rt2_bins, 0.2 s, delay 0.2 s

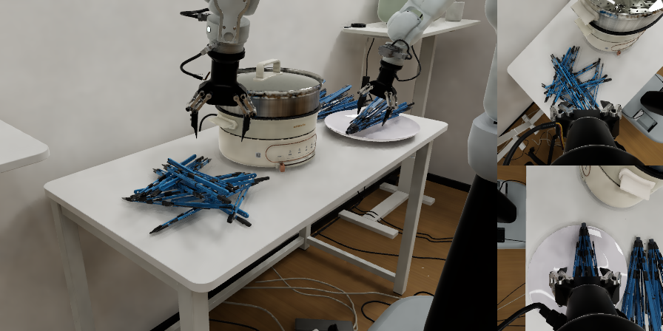R 480 -332 49, 20 11 -97, 98 -3 20, 90. L 474 353 172, 18 -6 -98, -71 -70 -9, 90. Camera -132 948 483, 61 -69 -40, -75 -66 0

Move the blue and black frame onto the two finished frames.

0 128 128 128 128 128 128 0 128 128 128 128 128 128 0
